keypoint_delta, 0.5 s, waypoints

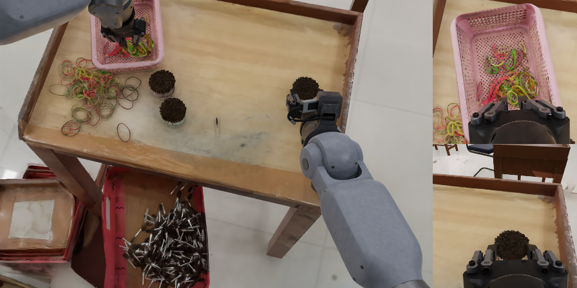R 196 978 548, 1 59 81, 100 -1 -1, 47. L -194 967 654, -2 98 22, 100 1 2, 18. Camera 1193, 0 92 39, 100 0 0

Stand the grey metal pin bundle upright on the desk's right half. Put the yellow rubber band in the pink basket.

R498500501475499500524500499 L501499500515499503489499502
